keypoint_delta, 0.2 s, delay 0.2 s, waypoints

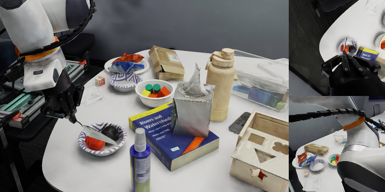R -202 438 602, 15 98 16, 65 -22 73, 2. Camera 577, 0 52 86, 100 0 0

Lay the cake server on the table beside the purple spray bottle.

R509531455500499501494502495
